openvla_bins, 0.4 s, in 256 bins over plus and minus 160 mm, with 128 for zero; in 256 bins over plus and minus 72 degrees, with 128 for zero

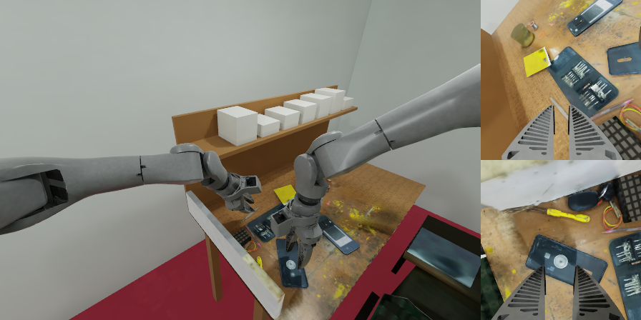R 174 307 617, 0 87 49, -35 -46 82, 54. L 42 179 750, 41 48 78, 4 84 -54, 26. Base. Camera 618, 0 -87 -50

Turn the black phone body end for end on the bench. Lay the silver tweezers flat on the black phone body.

154 111 138 129 151 141 199 126 126 136 120 115 106 58 128 128 128
